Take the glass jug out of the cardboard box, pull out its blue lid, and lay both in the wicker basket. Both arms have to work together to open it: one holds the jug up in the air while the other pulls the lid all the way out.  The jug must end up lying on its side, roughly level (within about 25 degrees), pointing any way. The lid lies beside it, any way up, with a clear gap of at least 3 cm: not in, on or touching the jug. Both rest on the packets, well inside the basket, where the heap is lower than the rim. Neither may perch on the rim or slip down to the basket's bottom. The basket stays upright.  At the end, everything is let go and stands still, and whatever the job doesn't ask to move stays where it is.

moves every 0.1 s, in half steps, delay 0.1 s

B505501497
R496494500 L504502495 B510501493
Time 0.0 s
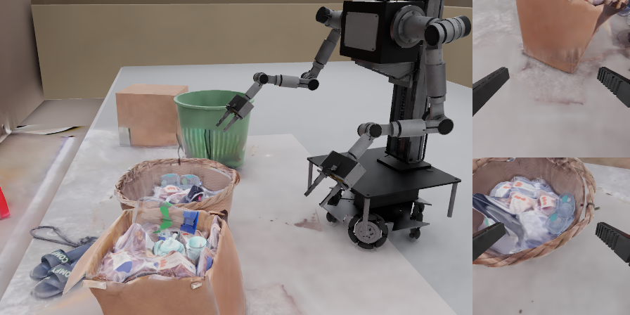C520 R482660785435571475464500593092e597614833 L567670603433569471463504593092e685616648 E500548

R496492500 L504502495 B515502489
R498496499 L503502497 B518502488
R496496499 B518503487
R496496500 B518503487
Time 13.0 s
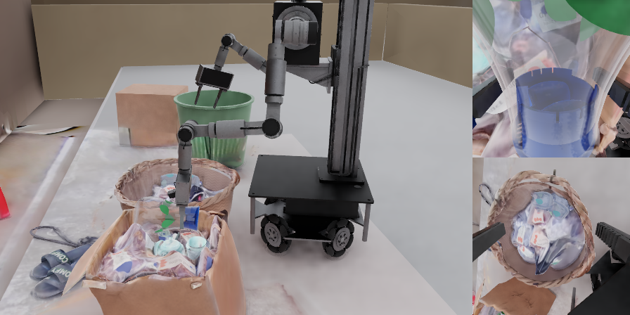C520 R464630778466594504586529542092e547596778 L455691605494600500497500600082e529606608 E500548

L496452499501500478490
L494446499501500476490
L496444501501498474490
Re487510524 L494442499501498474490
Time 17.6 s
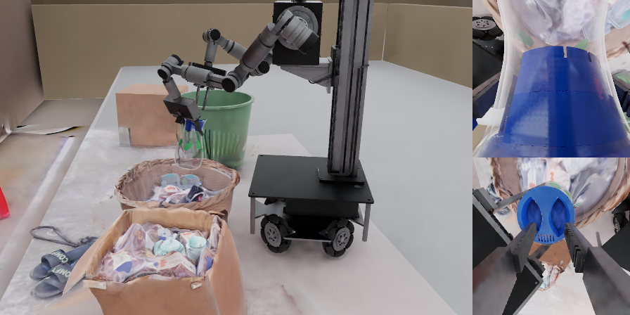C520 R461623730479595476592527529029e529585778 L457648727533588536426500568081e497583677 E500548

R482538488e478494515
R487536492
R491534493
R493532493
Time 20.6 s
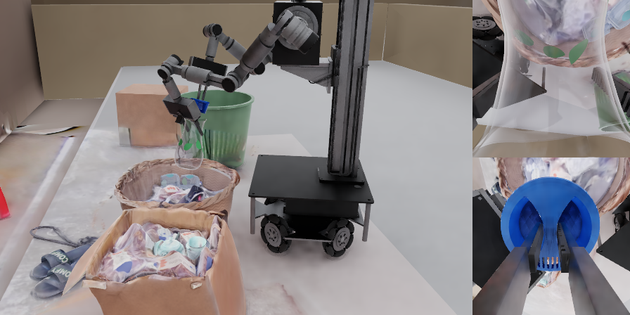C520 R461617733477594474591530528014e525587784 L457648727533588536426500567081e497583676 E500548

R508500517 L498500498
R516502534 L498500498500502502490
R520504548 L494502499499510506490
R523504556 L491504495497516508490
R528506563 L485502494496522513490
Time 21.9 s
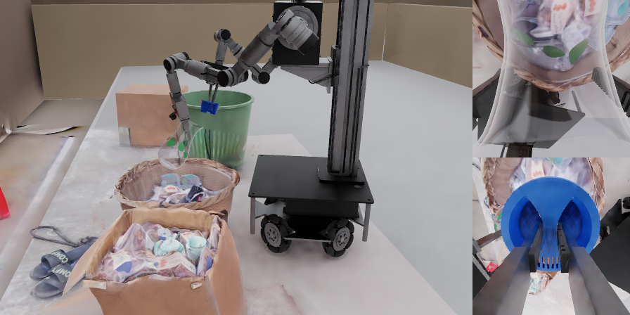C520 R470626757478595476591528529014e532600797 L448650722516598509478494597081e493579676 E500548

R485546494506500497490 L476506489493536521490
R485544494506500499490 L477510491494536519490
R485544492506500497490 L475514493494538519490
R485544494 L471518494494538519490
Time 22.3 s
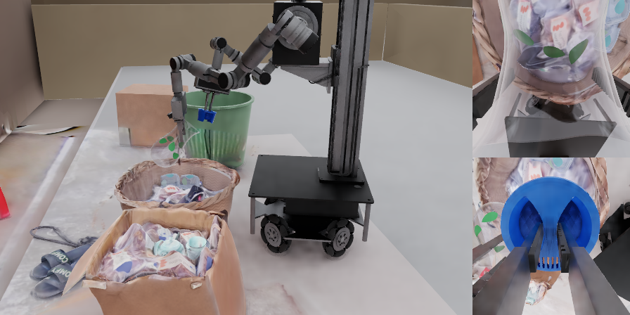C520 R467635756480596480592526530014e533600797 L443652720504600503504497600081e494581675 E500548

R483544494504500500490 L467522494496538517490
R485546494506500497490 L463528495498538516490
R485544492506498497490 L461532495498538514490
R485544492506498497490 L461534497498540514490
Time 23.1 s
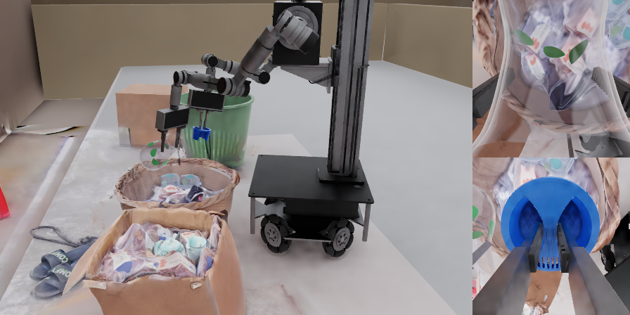C520 R461655753483598488592520533014e531599796 L428665719482598504560507580081e493585668 E500548

R485542492 L460534501500540514490
R485542492504500498490 L462536499500538514490
R485544494506500497490 L462538501500536514490
R483542492506498499490 L462544505504532516490
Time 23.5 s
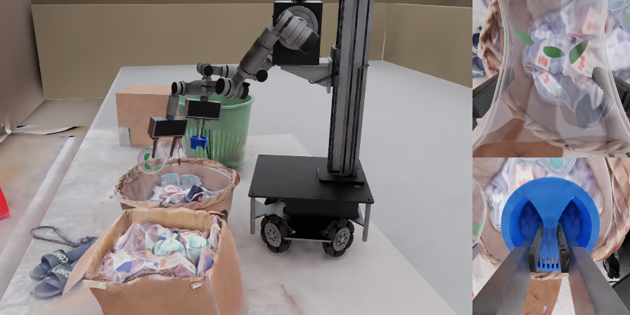C520 R458665751485599492593517533014e528596794 L420674719474596510580515558081e492585665 E500548

R483542492506498497490 L465548510506530517490
R485546494 L469556514508526517490
R487548494504500500490 L472562520512522519490
R491552495 L476562519512516517490
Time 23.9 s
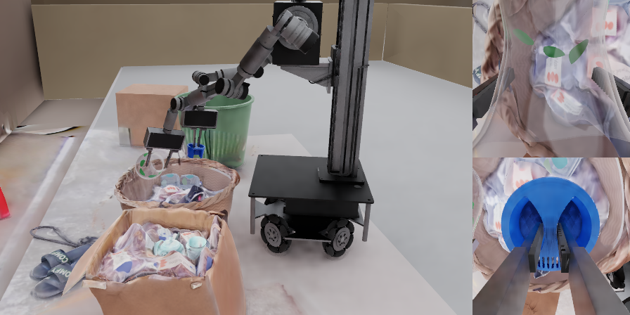C520 R454677750487599496593513535014e523592791 L412688721464590523589525539081e491586666 E500548

R494554497 L482562514512512515490
R494564499 L483560508510510513490e499542508
R498568498e489532491 L486558500507506509490
R498568500 L491548493505504505490
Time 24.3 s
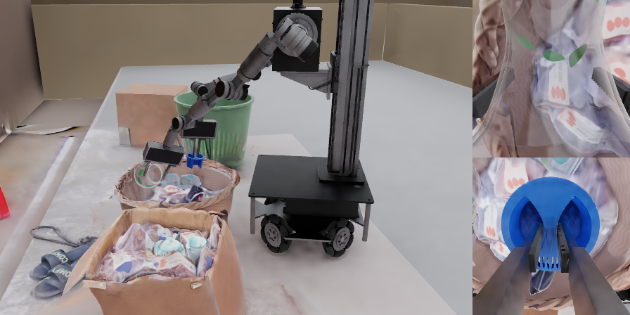C520 R453688749487599496593514535014e520594790 L409699722459585532589530534081e491590669 E500548

R500570500e481508490 L494544483
R500564500 L497538476
R500560498e460462483 L499534472e514568450
R498552500e470490486 L501530474e525598426
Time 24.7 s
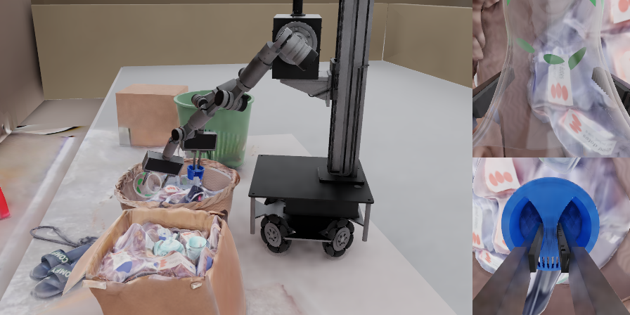C520 R453702750487599497593513535014e518597788 L408707719458584533589531533081e491599665 E500548

R496546499e495534489 L500534470
R498544500e500544488 L501536472
R500538500 L499532476
R498532500 L500528482e507552473
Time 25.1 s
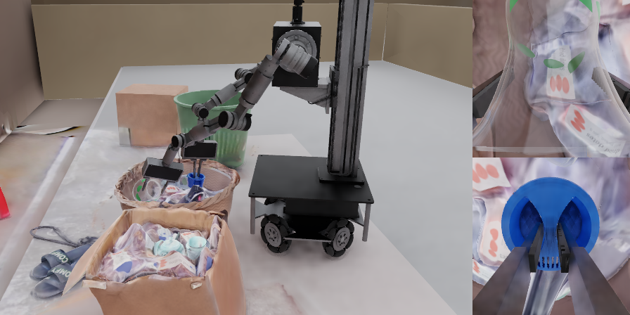C520 R453712749487599496593513535014e514599787 L408712715458584534589531534081e495614654 E500548

R498528500 L500528484e505544479
R500524502e495504489 L500526486
R500514500e492496487 L499518492
R498506500e500504486 L500510496
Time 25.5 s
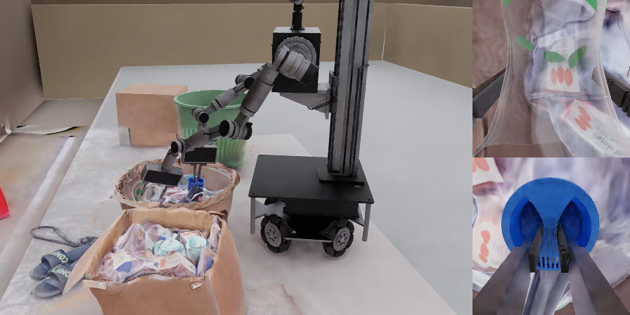C520 R453716748487599496593514535014e514604787 L407717712457584534589531535081e495621651 E500548

R500506500e502508486 L500508498e501512496
R500504500e503508488 L500504500e501512496
hold
hold
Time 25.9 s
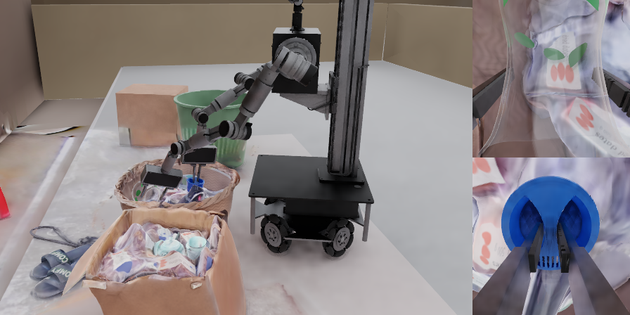C520 R453717748487599496593514535014e514605787 L407718711457584534588531535081e495621651 E500548

hold
hold
R500502500500500500518 L500502500500502500514
R500502500500500500518 L500502500500500500512
R500500500500500500512 L500502500502500500509
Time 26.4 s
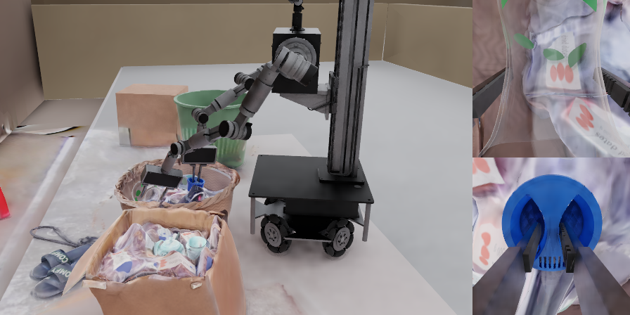C520 R453717749487599496593514535025e514605787 L407718711458584534589531534088e495621651 E500548

hold
hold
hold
R502492500 L502490498
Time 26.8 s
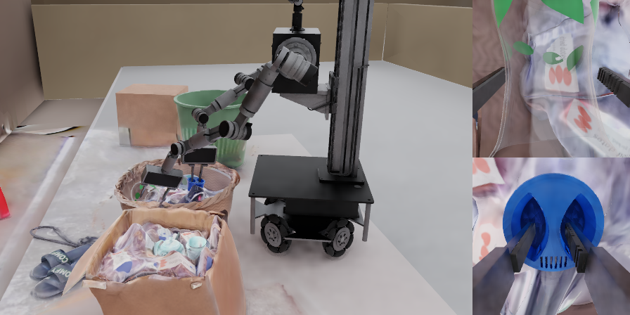C520 R453717749486599496593514535031e515606787 L408719712458584535589531534093e495622651 E500548

R502482502 L505480495
R507476505 L507474493
R508470503 L509472491
R509460507 L511466489
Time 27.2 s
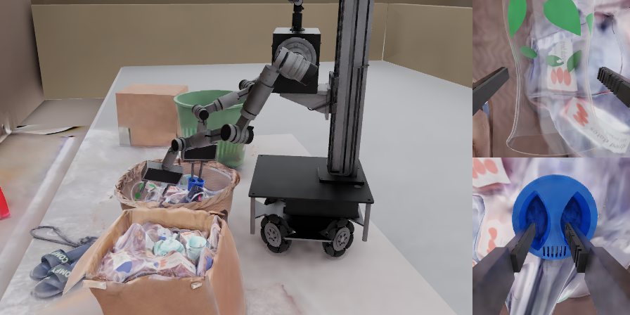C520 R454711748486599496593514535031e521614789 L409712711458583535589531534093e497624645 E500548

R511452511 L513460488
R516446518500500500509 L512452486
R517438522500500500509 L514444486
R520430528500502500512 L518434484
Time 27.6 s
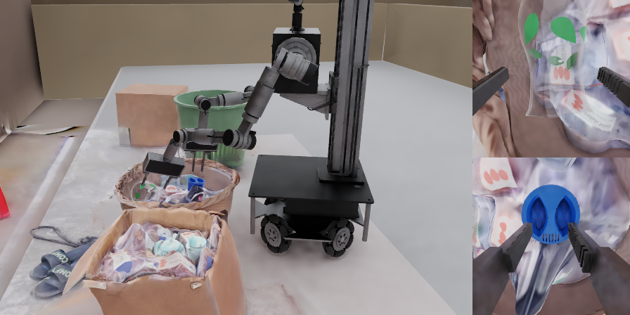C520 R456698751486599495593514535039e526621792 L411701709458583535589531534093e499626637 E500548

R520426530500502500509 L518424484
R522426532502500500512 L518420484
R522426530502500500509 L520418483
R517436526500500500509 L518428486
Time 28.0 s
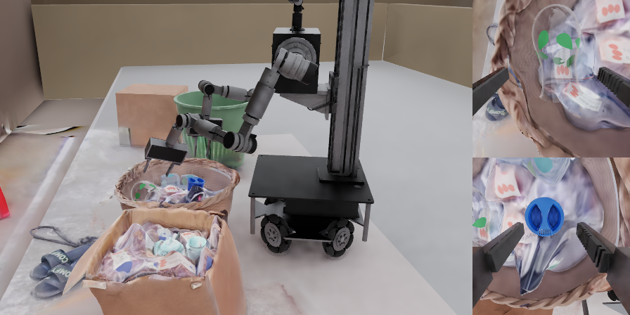C520 R460683757486599496593514535055e529624794 L415685706458583535589531534093e500626631 E500548

R515446522500500500506 L515440488
R510462517 L509458491
R506476513 L505472493
R503488508 L504488498
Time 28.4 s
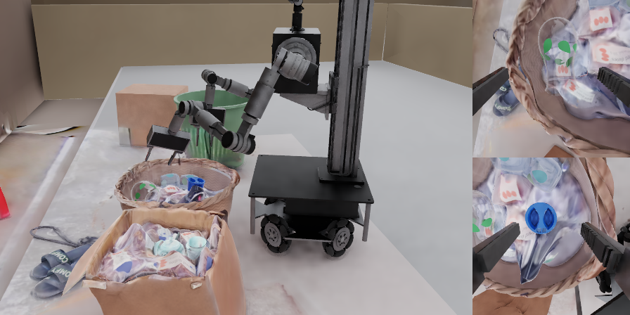C520 R463673761487599496592514535062e529624795 L418673704458584535589531533093e498624627 E500548

hold
hold
hold
hold
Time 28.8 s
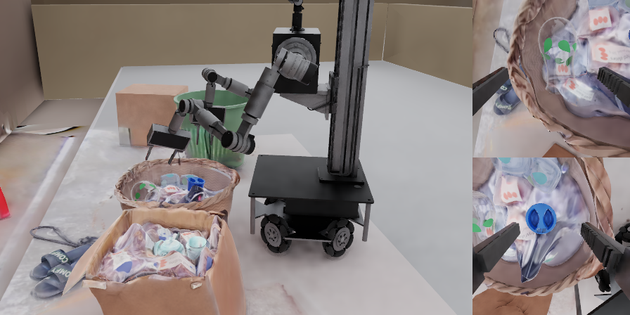C520 R463672761486599496593514535062e528624795 L418672704458584535589531533093e498624627 E500548

hold
hold
hold
hold
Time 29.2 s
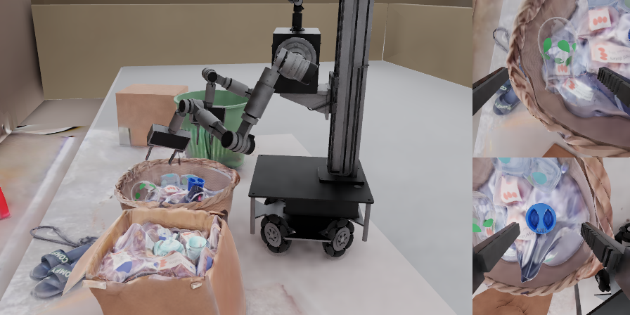C520 R463672761486599496593514535062e528624795 L419672704458584535589531533093e498624626 E500548

hold
hold
hold
hold
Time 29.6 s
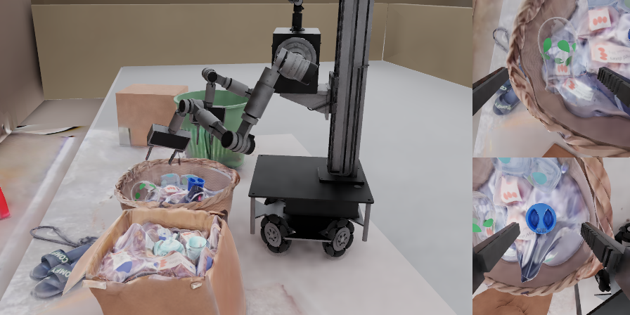C520 R463672761486599496593514535062e528624795 L419672704458584535589531533093e498624626 E500548

hold
hold
hold
hold
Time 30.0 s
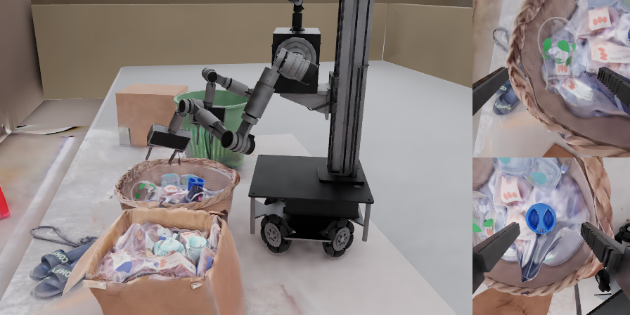C520 R463672761486599496593514535062e528624795 L419672704458584535589531533093e498624626 E500548

done
